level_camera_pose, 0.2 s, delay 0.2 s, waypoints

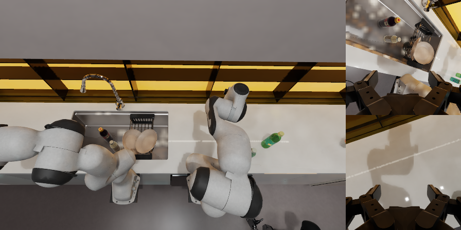R 337 916 535, 6 98 20, 95 1 -31, 80. L -679 849 292, 56 79 27, 70 -62 35, 85. Camera 1195, 2 87 49, 100 -2 0
R584729384506598520595501469080 L330712323556579527570438535085

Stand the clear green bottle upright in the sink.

R614727375512598517582500443080 L330712323556578527570438535085
